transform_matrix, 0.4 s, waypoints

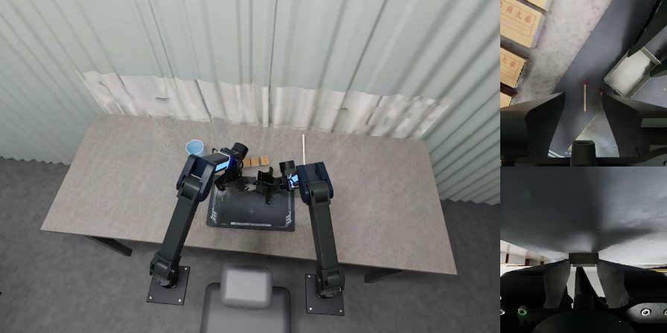R 415 -7 20, 6 83 -55, -100 7 0, 31. L 444 66 27, 9 -11 -99, -82 -57 -1, 42. Camera -100 -21 1161, 48 3 -88, 6 -100 0
right matrix: -0.038 -0.997 0.063 0.415 -0.548 0.074 0.834 -0.007 -0.836 -0.003 -0.549 0.020; gripper: 0.031
left matrix: 0.564 -0.821 0.093 0.444 -0.813 -0.571 -0.112 0.066 0.145 -0.012 -0.989 0.027; gripper: 0.042

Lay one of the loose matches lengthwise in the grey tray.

right matrix: -0.043 -0.997 0.058 0.413 -0.545 0.072 0.835 -0.007 -0.837 0.005 -0.547 0.015; gripper: 0.021
left matrix: 0.573 -0.816 0.077 0.441 -0.810 -0.578 -0.095 0.069 0.122 -0.008 -0.993 0.024; gripper: 0.043
